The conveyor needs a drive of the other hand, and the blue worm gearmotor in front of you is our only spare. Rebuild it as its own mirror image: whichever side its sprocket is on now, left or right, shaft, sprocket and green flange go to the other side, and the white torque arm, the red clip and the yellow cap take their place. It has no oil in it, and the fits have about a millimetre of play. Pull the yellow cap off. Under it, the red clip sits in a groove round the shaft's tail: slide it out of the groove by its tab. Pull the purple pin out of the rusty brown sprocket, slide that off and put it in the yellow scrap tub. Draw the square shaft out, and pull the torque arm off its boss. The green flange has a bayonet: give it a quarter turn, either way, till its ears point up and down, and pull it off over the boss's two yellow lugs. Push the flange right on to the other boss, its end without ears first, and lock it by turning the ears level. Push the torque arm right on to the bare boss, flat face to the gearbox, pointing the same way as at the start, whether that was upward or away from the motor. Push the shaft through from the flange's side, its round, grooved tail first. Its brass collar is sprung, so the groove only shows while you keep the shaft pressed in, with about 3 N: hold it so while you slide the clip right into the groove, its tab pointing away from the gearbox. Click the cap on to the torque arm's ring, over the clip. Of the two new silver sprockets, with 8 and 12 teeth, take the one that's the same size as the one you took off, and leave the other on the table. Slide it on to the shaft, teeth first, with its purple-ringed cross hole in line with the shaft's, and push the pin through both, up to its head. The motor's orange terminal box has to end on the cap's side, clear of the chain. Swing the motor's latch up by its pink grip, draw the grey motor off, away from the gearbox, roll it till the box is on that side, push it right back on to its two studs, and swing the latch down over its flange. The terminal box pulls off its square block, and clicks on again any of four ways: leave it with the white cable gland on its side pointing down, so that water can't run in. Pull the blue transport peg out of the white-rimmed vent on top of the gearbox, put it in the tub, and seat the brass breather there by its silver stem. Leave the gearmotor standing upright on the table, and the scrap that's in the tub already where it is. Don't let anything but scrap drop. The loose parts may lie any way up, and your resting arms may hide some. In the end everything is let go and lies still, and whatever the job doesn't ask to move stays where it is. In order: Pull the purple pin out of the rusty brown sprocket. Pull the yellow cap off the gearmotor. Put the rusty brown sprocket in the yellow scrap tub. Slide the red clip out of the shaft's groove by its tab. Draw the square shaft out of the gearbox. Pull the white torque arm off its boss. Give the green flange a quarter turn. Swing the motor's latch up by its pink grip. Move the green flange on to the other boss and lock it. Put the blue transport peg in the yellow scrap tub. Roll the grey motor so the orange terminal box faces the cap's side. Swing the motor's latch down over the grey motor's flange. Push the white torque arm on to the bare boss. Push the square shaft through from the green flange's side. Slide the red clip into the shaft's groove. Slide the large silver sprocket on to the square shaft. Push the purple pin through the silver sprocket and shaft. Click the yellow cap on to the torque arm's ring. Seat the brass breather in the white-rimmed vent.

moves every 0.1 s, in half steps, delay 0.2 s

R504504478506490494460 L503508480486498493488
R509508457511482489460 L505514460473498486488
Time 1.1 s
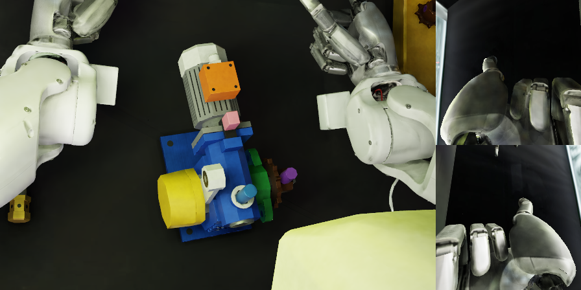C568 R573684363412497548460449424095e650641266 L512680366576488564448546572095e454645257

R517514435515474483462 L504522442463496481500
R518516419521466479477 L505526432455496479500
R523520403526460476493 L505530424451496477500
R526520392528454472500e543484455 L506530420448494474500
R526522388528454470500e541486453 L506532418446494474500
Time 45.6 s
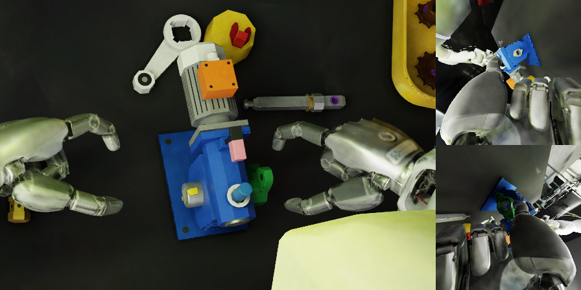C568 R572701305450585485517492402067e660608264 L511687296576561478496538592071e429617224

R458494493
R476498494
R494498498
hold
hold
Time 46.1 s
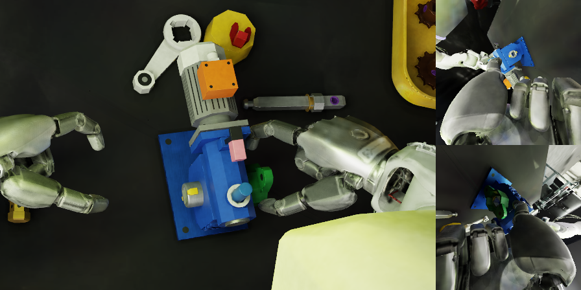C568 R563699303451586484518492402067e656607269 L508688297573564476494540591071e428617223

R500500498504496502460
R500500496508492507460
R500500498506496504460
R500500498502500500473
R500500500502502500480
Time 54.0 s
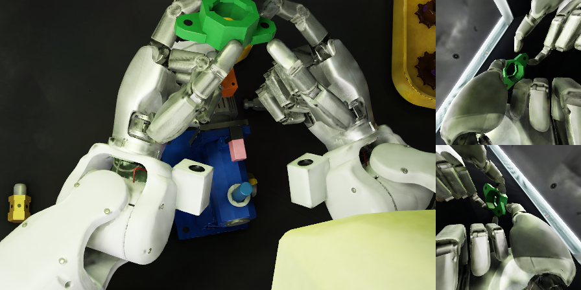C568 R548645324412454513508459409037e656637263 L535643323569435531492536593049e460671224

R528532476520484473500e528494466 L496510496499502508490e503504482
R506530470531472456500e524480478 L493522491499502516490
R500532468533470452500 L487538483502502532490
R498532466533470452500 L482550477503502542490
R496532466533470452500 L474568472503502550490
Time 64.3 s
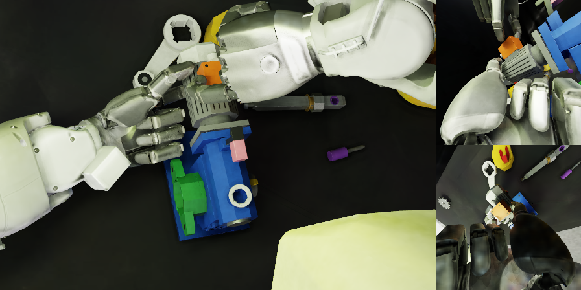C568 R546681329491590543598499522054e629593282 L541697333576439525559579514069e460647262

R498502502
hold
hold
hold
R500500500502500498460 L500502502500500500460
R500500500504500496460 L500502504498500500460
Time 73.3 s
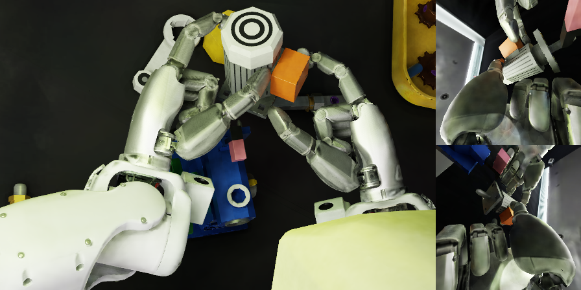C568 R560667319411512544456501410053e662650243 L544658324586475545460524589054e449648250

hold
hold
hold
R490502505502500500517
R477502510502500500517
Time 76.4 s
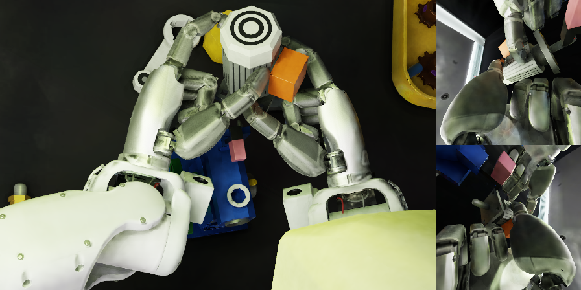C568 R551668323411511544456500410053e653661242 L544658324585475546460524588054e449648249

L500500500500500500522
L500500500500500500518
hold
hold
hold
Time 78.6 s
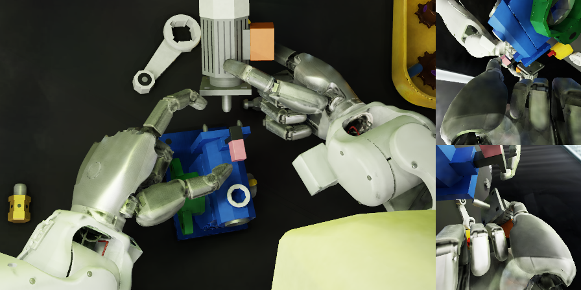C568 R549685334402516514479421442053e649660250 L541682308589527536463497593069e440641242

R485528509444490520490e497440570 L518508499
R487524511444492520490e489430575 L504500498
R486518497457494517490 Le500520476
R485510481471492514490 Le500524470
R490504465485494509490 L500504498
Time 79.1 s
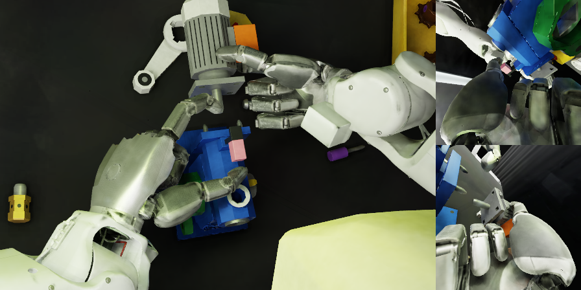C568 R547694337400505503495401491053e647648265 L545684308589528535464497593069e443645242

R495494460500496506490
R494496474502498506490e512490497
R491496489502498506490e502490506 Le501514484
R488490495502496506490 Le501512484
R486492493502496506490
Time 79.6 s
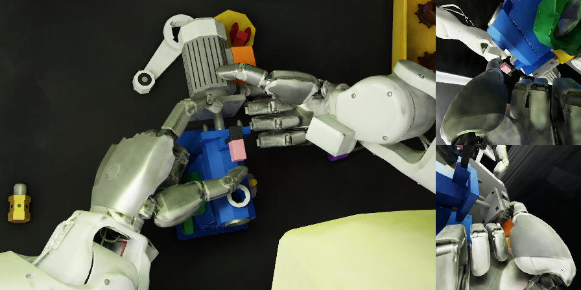C568 R547697331400503502497400502053e649643267 L545684308589528536463498593069e443648239

R486492493502496506490
R486492493502496506490
R492494495
R494498496
R496498498
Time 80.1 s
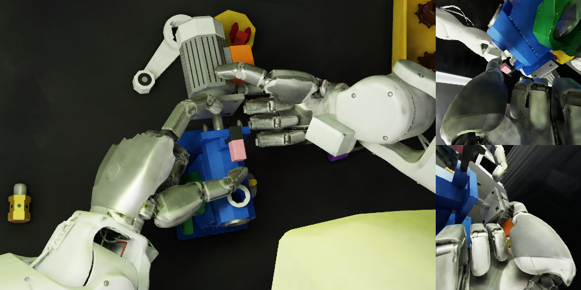C568 R547696331400501501499400501053e648643267 L545684308589528536464498593069e443649238

hold
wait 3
R502502494
R505504488
R505502484
R505500482e512472505
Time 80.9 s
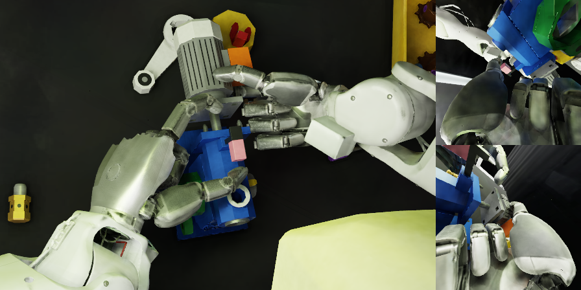C568 R546696329400500500500400501053e649643267 L545684308589528536464498593069e443649237

R505502480e514466507
R505498480
R507500480
R507500480
R503500490e506486502
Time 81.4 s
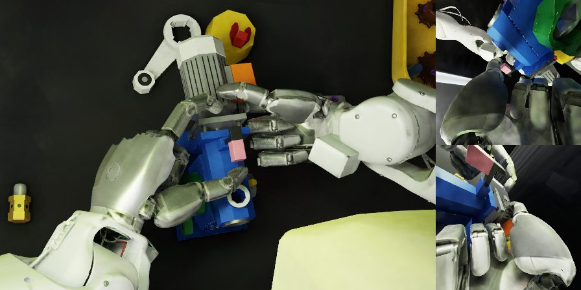C568 R547696324400500500500400501053e652639267 L545684308589528536464498593069e443649237

Re500486506
hold
hold
hold
L497492510
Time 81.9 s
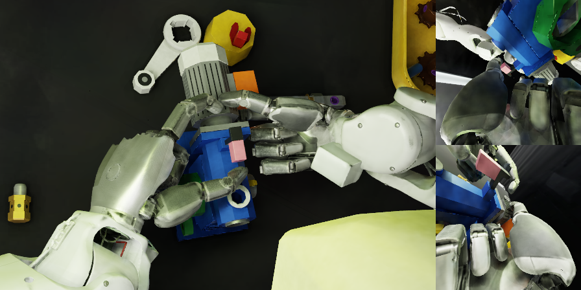C568 R548696322400500500500400501053e653637266 L545684308589528536464498593069e443649237

L495486518
L492480522
L494478522e499506488
L494482524e501510488
L494488524
L494490530
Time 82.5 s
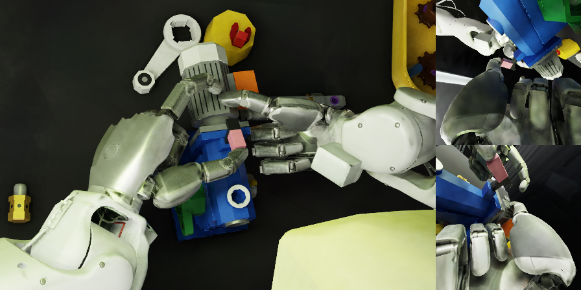C568 R548696322400500500500400501053e653637266 L544679313589528535464497593069e442649237

L494494530
L494498530
L492502530e510514501
L494508528e510518499
L496514524
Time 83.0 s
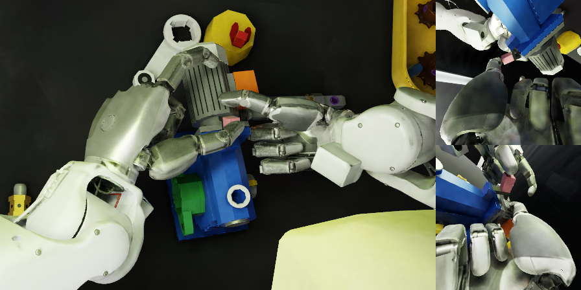C568 R548696322400500500500400501053e653637266 L543678319589528535464498593069e443649238

L499508512
hold
hold
hold
R500500500502500498524 L490486499
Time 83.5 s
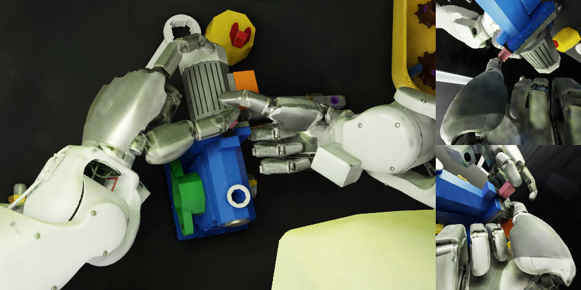C568 R548696322400500500500400501053e653637266 L542679324589528535464497593069e445651238

R500500500502500500524 L482472499
R522500500500500500518 L465482484491504507500
R542502499e519474493 L452498467483512513500
R556502500e525468488 L437514454475520520500
R564498500 L428526441466524526500
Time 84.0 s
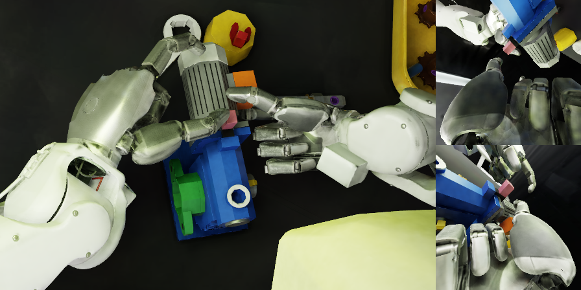C568 R551696322400500500500400500071e655636265 L536676321589533531467501594069e440645235

R559502512508494495500 L420530436464526528500
R549506523515488487500 L418532434464528528500
R533508538528478478500 L428528441468524524500
R522510552538468473500e471468542 L437522450473520520500
R512506553538466471500e461462549 L452516463479516517500
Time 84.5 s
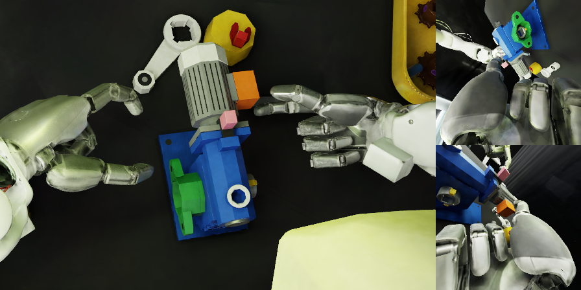C568 R565696326400507493493401491071e658630264 L517684305581558494488527595069e430627224

R510502555540464469500 L466512472483512513500
R505502550540462467500 L483506485492506505500
R501504546538464467500 L496500500
R495504546536464468500 L500500502
R491506543536462468500e443468538
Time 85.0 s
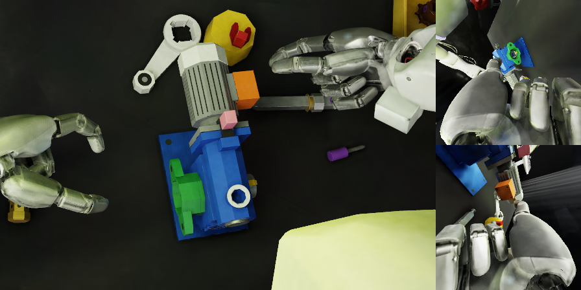C568 R569698340415543471476417450071e648622275 L508688297573564476494541591069e429622220

R485508539538460467500e439468536
R481508539538460467500
R475514536536460468500
R472516532534460466500
R468520530534460466500
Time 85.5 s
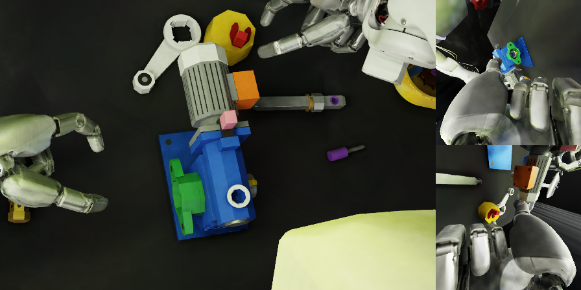C568 R566700352446577466480449416071e633616283 L508688297573564476494541591069e429622220

R462524529534460468500
R454528527534458470500
R450532523534458470500
R451534517532462472500
R453534515528464476500
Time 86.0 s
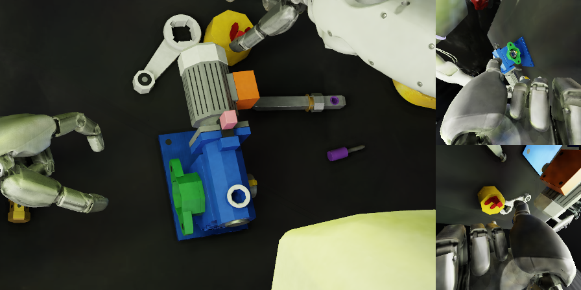C568 R556707360484597482505483402071e615617288 L508688297573564476494541591069e429622220

R463526511521472481500
R472520506515480487500
R488510503509490493500
R496502498
hold
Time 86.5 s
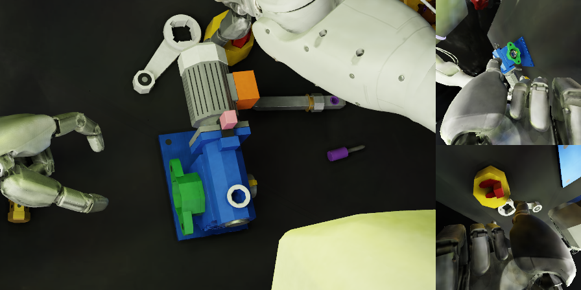C568 R547714364504600501528500404071e601621288 L508688297573564476494541591069e429622220

hold
hold
R496512500
R492524499
R486530495
R484532493
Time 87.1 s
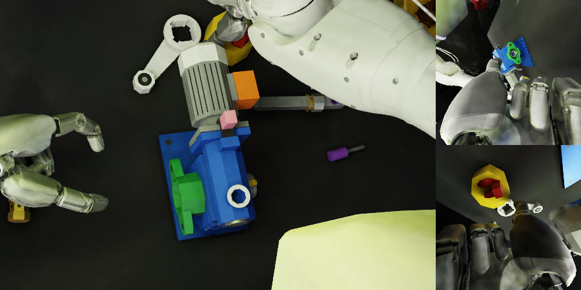C568 R546715364505600502529501404071e600623288 L508688297573564476494541591069e429622220

R484532493
R486528495e491538489
R492516497e498524494
R500506498
hold
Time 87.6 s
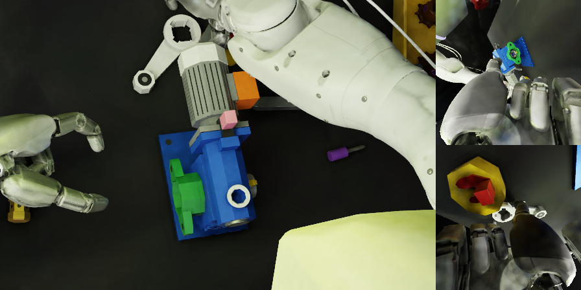C568 R543723363505600503529501404071e596631286 L508688297573564476494541591069e429622220

hold
hold
R498500498498500502460
R496500498500500502460
R498500498502502500460
R500500500502502500460
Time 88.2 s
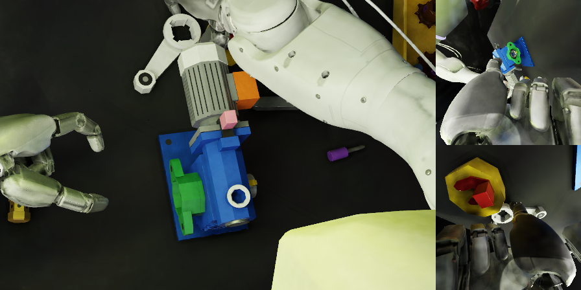C568 R542723363504600502529501404053e596631286 L508688297573564476494541591069e429622220

R502500500500502502460
hold
R500482504
R500464506
R503446508498506502490e531472510
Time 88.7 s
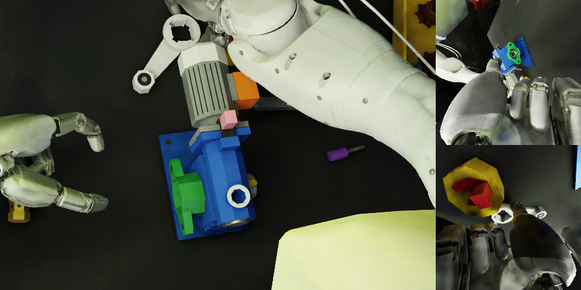C568 R542722362504600502528501404053e597630286 L508688297573564476494541591069e429622220

R507438509496510506490e537470509
R517428511489522513490
R523420512483534519490
R540418497480540529490
R556420478479544539490
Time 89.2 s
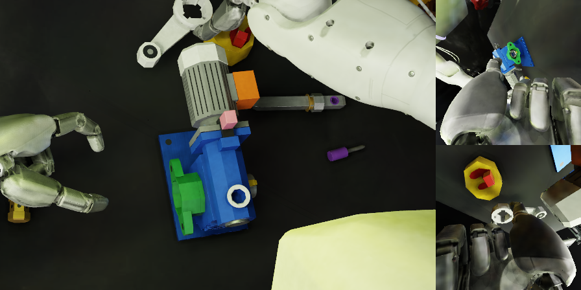C568 R544706364497600495516496401053e607622288 L508688297573564476494541591070e429622220

R571438459481542545490
R572456439481538547490
R576480421480532551490
R572496409482528555490
R563514400480522555490e608524415
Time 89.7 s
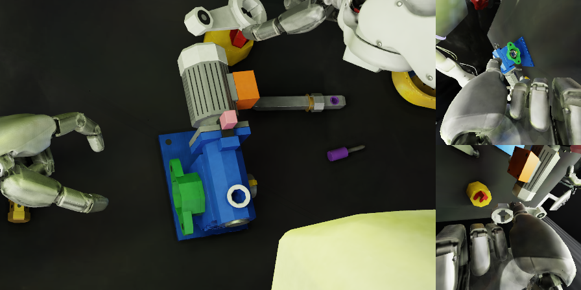C568 R560690352454588484485475404053e638616281 L508688297573564476494541591070e429622220

R553524397480516555490e586526416
R539536394478512555490
R527546396478510557490
R509550400478506555490
R498554406476502550490
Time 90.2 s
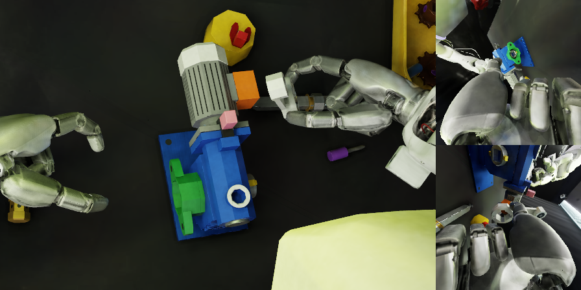C568 R573696324414548481491449414053e662624261 L508688297573564476494541591070e429622220

R489546423479500545490
R484540441483498537490
R475524462491498521490
R465508480496500506490
R480498495
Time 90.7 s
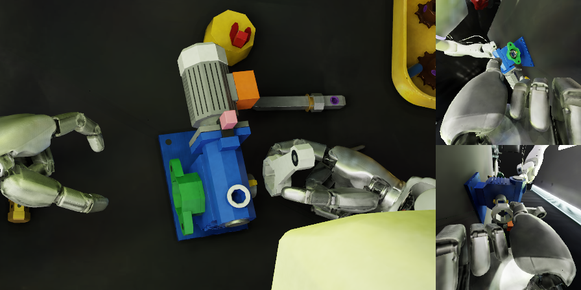C568 R571709303403506477514435425053e662637256 L508688297573564476494541591070e429622220

R496498500e503508492
Re503508490
hold
hold
hold
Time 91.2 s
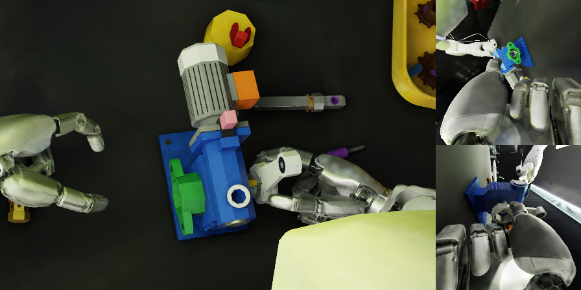C568 R567709302403504477515435426053e661640255 L508688297573564476494541591070e429622220

hold
hold
hold
hold
R492502497
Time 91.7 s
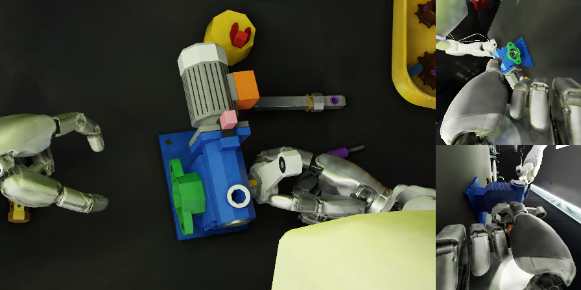C568 R567709302403504477515435426053e661640255 L508688297573564476494541591070e429622220

R486502497502502498490
R482500497
R480500497
R478500494
R478498496e496514494
R486500499e499512492
